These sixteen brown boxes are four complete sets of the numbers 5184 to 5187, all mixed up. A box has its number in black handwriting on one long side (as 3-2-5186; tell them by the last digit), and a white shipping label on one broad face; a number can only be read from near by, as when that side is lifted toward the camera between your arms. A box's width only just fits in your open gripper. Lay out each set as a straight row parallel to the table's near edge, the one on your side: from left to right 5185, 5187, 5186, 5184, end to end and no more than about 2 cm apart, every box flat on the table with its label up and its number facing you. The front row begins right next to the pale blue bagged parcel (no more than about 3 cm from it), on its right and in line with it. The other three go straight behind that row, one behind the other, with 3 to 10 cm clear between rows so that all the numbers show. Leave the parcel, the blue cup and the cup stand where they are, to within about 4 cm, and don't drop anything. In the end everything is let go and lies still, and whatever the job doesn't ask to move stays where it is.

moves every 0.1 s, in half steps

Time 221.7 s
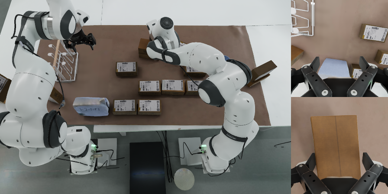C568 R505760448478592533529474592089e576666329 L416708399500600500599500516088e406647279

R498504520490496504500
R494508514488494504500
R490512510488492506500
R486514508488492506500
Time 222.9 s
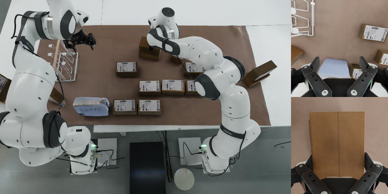C568 R507765451476596513526494596089e576675338 L416708399500600500599500516088e406647279

R476496498486488514500
R476494496490490512500
R478494492492490512500
R478492490492492512500
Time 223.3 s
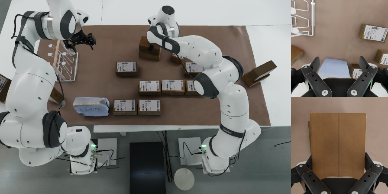C568 R506766452474596510525497597089e576677341 L416708399500600500599500516088e406647279

R480490490494492512500
R486492492494492508500
R492494496496494506500
R496498498
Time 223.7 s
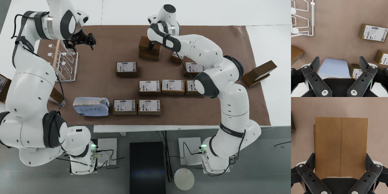C568 R504764451470595507522500598089e577678341 L416708399500600500599500516088e406647279

hold
hold
hold
hold
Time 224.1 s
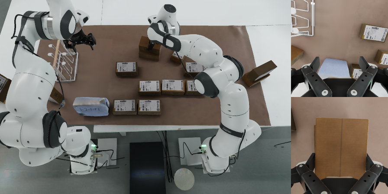C568 R504765451469595506521501598089e577678342 L416708399500600500599500516088e406647279

hold
hold
R500500500502500498460
R500498500502500498460
R500490500502500498460
